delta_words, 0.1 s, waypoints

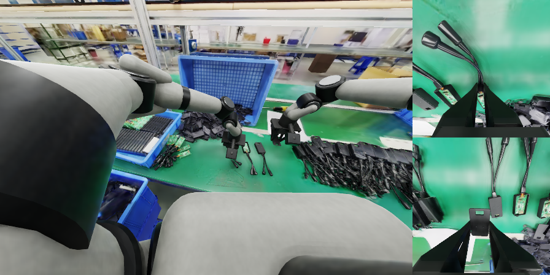R 328 392 372, 0 100 1, -98 0 18, 34. L 127 461 366, 3 100 6, -97 1 25, 11. Base. Camera 482, 0 72 70, 100 0 0

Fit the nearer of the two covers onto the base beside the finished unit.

R right 0 cw 1 close 34 L right 2 down 1 near 1 close 11 B500500500
